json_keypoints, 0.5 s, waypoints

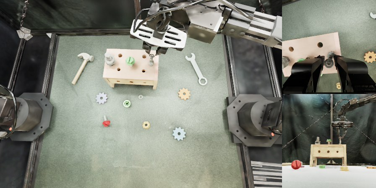R 203 -60 197, 12 10 -99, -22 -97 -13, 17. L 0 335 260, -1 -20 -98, 100 -1 -1, 49. Camera -58 -45 645, 25 5 -97, 2 -100 -5
{"right": {"points": [188.8, -72.6, 315.7, 207.4, -42.3, 199.6, 199.5, -77.9, 194.9]}, "left": {"points": [0.7, 358.9, 377.8, 34.1, 334.9, 259.9, -34.8, 335.4, 260.4]}}

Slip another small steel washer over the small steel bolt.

{"right": {"points": [182.4, -68.1, 314.2, 202.4, -41.9, 197.8, 197.1, -71.5, 194.2]}, "left": {"points": [0.5, 359.2, 377.7, 34.1, 335.1, 259.8, -35.3, 335.7, 260.3]}}
